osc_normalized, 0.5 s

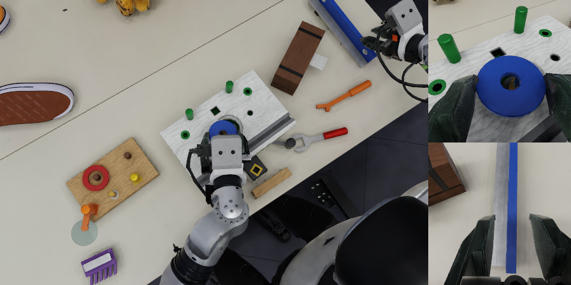R 298 -406 70, 76 1 -65, 1 -100 0, 31. L 300 1 108, 76 -50 -42, -55 -84 1, 55. Camera 164 128 771, 20 -15 -97, -59 -81 1

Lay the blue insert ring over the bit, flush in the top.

[0.000, 0.000, 0.000, 0.000, 0.000, 0.000, 0.22, -0.029, -0.042, -0.005, 0.000, 0.002, -0.037, 0.66]
